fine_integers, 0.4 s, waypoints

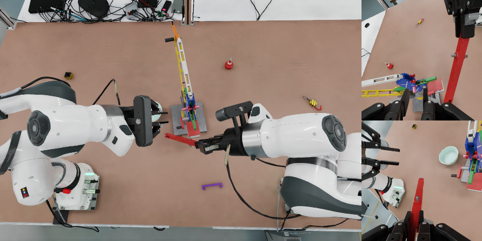R 58 -32 424, 15 65 -74, 45 -71 -53, 17. L 140 83 434, 36 -61 -71, -91 -6 -41, 25. Camera -124 9 1060, 38 3 -93, 2 -100 -3
5830,-3243,42393,-23950,-5107,-4007,1675,14046,8344,43385,18623,-20406,11228,2507

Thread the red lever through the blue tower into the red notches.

-379,-4383,36653,-27120,-12161,-3956,0,19037,12650,44639,23442,-12792,7343,2526
